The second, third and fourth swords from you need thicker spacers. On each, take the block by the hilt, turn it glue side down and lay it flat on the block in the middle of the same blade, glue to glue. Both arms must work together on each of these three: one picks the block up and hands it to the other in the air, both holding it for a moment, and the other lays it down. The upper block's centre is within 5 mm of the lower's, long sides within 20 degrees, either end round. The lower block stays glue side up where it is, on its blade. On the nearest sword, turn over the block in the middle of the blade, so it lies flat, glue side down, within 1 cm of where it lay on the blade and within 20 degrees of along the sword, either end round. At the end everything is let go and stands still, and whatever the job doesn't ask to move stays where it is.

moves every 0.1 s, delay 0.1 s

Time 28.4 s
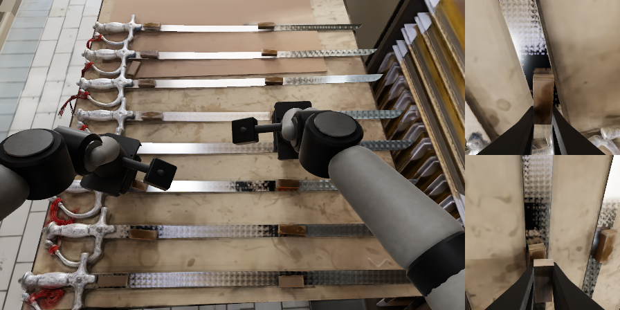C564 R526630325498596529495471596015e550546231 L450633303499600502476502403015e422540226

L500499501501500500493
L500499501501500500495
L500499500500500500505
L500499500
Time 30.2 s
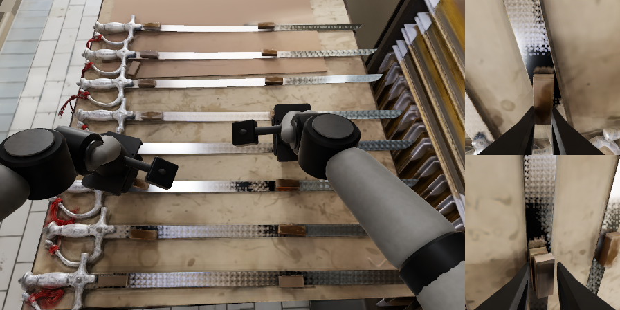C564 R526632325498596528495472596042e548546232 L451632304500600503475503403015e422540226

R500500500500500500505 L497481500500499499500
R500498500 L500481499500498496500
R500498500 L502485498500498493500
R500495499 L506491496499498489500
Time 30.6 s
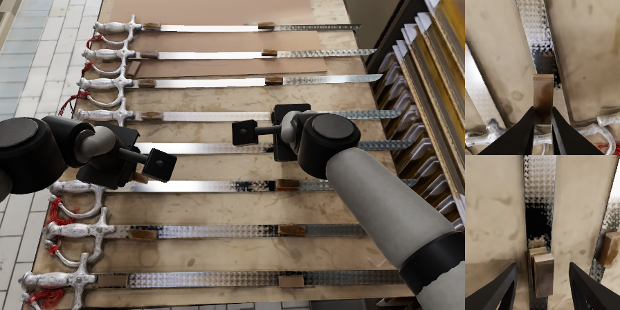C564 R526632325498596528495472596047e548546232 L452626303504600504476504403015e419537225

R499493498 L510493496500498485500
R500490495 L516494494500497480500
R504488494 L519495491498497477500
R504482492499500501500 L521493491498496473500
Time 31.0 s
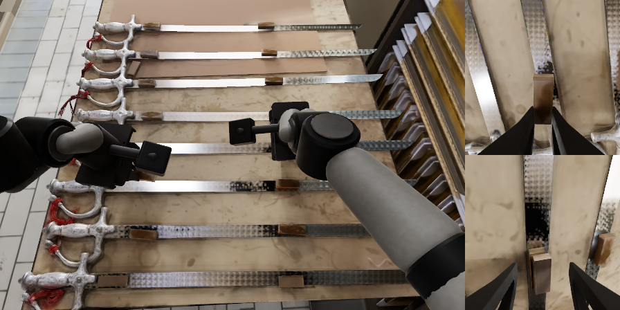C564 R525629325497596529494470595047e551546231 L458622302527596503482509402015e414538222

R502479491499500503500 L523491491498496471500
R499478487499500511500 L526491489497496468500
R497480483498499517500 L527492488496496467500
R493482477497498527500 L528492488495496467500
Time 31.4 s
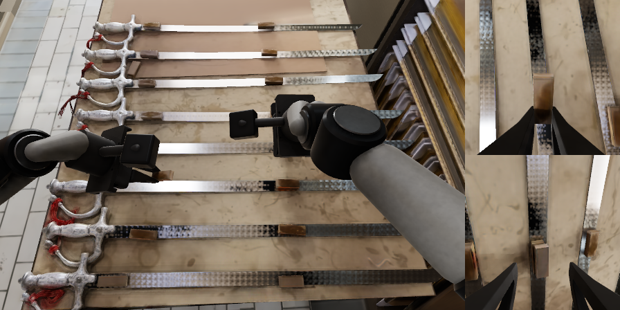C564 R523620322486595529496470595047e561544227 L469617299564577503491512401015e411545217

R490483472496498535500 L527493488494497467500
R486481466495497542495 L530491488494499467500
R483480462493495546495 L532490488495499468500
R481479460491493547490 L528491490495499472500
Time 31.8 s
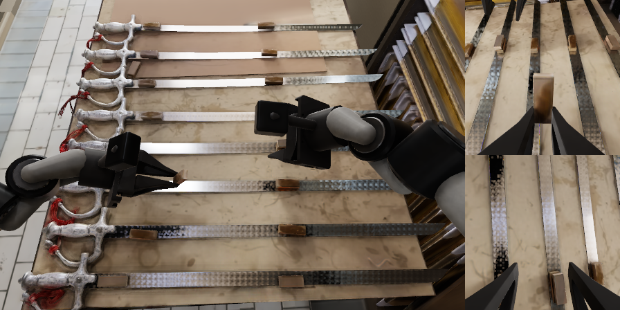C564 R516609312438575524507475597043e573549217 L480612296591541503500507400015e414556214

R479479459490491547494e498539476 L524492491496500475500
R480481464490491542500e488538482 L520492494497500479500
R479485468490491539500 L518492495497500482500
R476488474492491530500 L513494496498500487500
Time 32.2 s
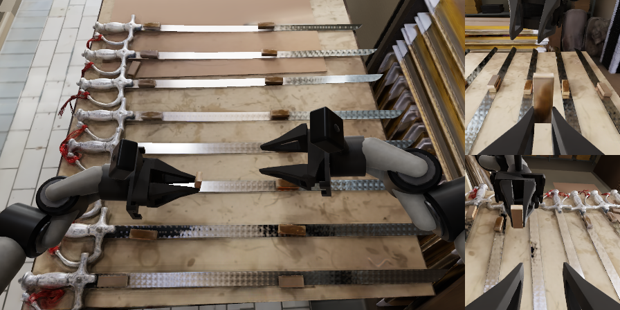C564 R509599299404526508506492599035e573561209 L488609293599510502502501400015e422566212

R479489483494493523500 L508496498499500490500
R482494490497495514500 L504498499500500494500
R484498495499498508500 L502499499
R487501497500499503500
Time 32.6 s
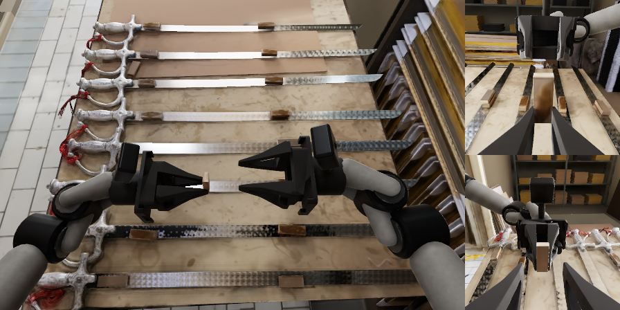C564 R501596292400499499499499600035e566569208 L491608292600499501501499400015e426569212

R489503498
R493503499
R495503498
R497502498
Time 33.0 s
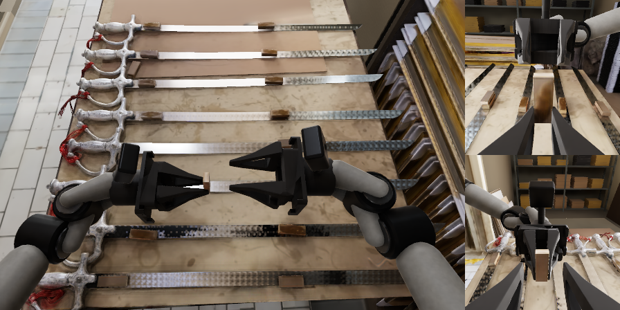C564 R499596292400497499499499600035e565570208 L491607292600499501501499400015e426569212

R497501498
R497501498
R498501498
R499501498
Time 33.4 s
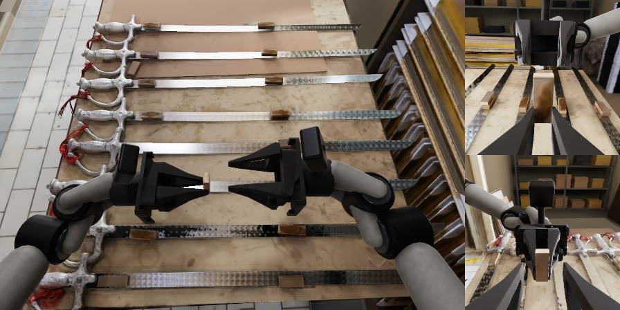C564 R498597292400497499499500600035e564570208 L491607292600498501501500400015e426569212

R499500499
hold
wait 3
R498501500499500500496
R496502500
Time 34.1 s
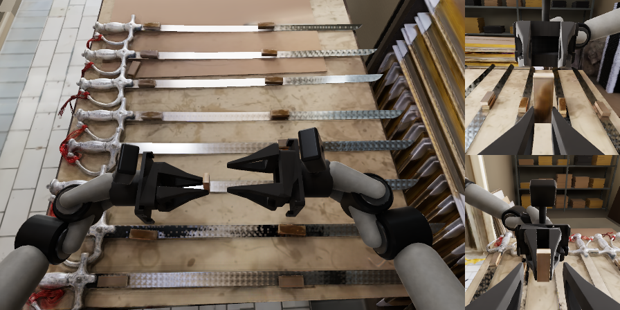C564 R498597292400497499499500600034e564570209 L491607292600498501501500400015e426569212

R490504500500500500492
R485506500500500500495
R482508500
R483507501
